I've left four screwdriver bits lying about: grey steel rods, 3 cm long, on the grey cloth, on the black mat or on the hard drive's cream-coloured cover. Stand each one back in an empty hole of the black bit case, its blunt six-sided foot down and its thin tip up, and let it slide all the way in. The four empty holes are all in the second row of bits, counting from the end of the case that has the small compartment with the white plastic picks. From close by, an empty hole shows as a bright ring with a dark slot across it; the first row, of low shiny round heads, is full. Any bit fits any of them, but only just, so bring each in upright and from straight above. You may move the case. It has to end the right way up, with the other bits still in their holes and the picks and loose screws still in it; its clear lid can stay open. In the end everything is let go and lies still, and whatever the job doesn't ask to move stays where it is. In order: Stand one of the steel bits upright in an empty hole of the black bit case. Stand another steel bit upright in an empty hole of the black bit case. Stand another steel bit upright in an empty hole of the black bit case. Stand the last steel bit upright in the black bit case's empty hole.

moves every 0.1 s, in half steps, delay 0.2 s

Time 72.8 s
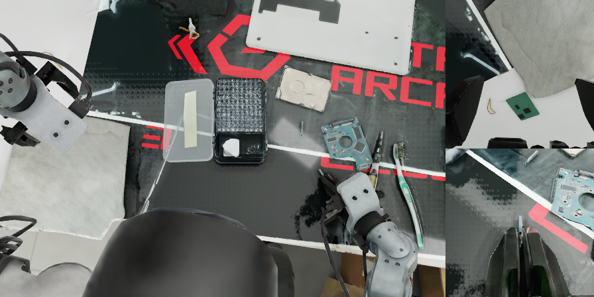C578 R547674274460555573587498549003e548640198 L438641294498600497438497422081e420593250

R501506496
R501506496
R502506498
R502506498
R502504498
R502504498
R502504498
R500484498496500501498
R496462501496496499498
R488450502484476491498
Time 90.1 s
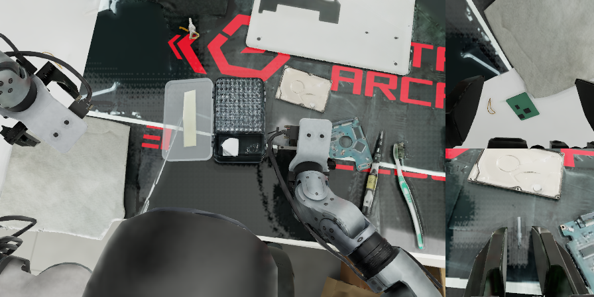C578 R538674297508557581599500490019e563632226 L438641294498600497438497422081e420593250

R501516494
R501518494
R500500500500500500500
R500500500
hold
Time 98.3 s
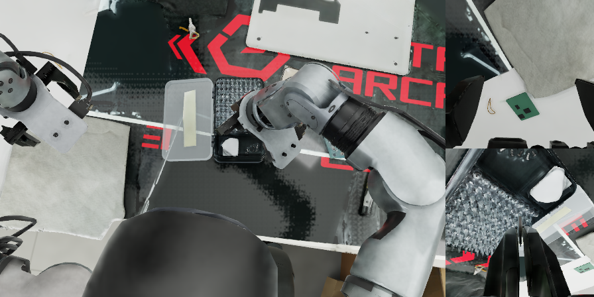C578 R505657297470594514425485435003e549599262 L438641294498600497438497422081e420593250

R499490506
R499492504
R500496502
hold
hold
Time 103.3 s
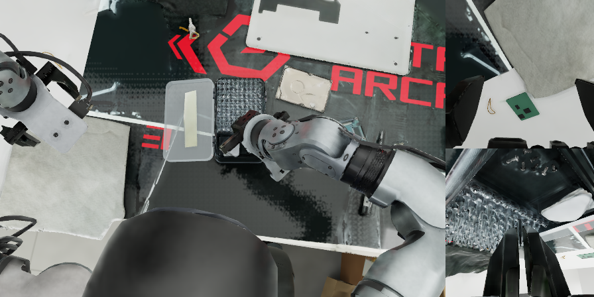C578 R505661298463584540425499434003e558607255 L438641294498600497438497422081e420593250

hold
hold
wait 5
R500500500500500500514
R500498500500500500507
hold
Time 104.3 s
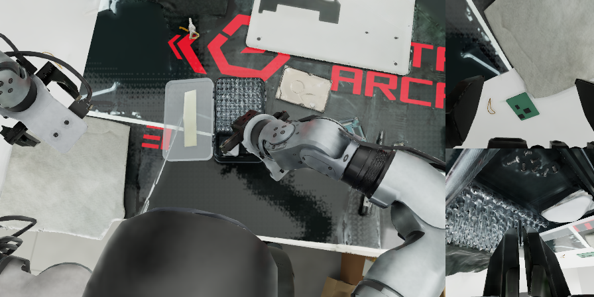C578 R505661298462583540425498433005e559607255 L438641294498600497438497422081e420593250

hold
R500486500
R500474500
R500458500500500498516
R496448499500500500516
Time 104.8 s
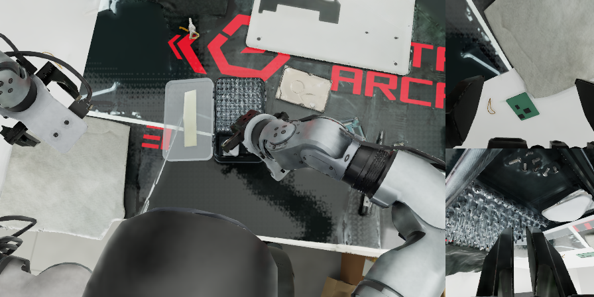C578 R506661298463584540425499433009e559606255 L438641294498600497438497422081e420593250

R504436487488500492540
R512426477479500484537
R517436472479500484522
R523454471481502487505
R513476481489502494500
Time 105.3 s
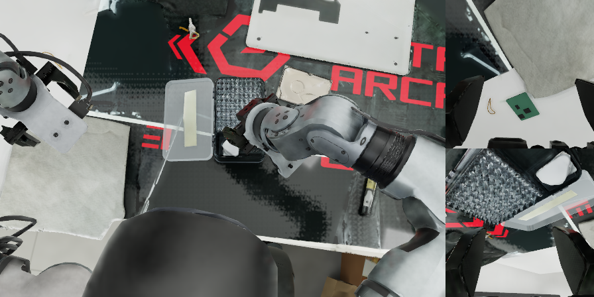C578 R507648296469589535426501433057e558598257 L438641294498600497438497422081e420593250

R503486493
R498494500
R496494503
R497494505
R497494505
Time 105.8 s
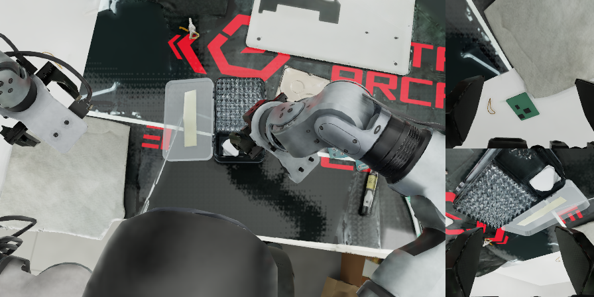C578 R510644293474592529426500433060e558593257 L438641294498600497438497422081e420593250

R497496505
R496496503
hold
hold
hold
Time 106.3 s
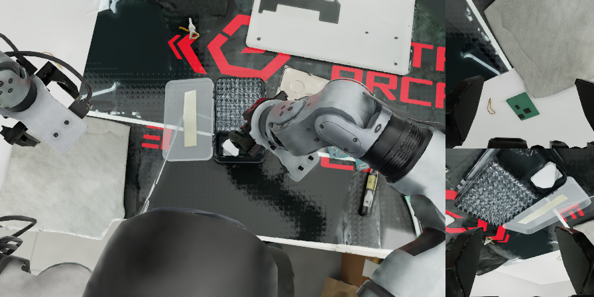C578 R510643293474592529425500433060e558592257 L438641294498600497438497422081e420593250

hold
hold
hold
hold
hold
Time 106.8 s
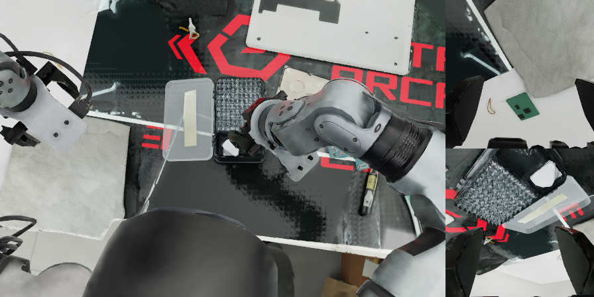C578 R509643293473592529425500433060e557592257 L438641294498600497438497422081e420593250

hold
hold
hold
hold
hold
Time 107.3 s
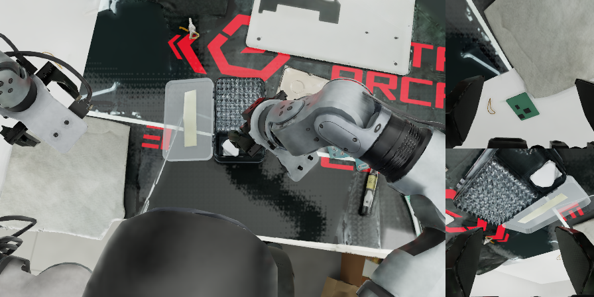C578 R509643293473592529425500433060e557592257 L438641294498600497438497422081e420593250

hold
hold
hold
hold
hold
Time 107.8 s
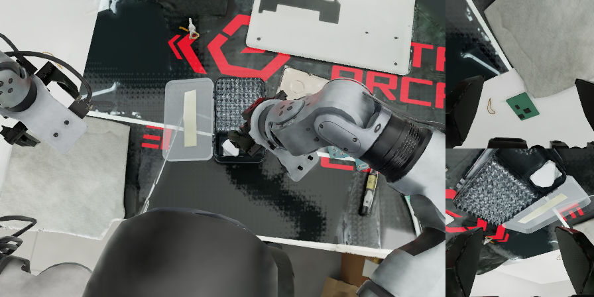C578 R509643293473592529425500433060e557592257 L438641294498600497438497422081e420593250

done
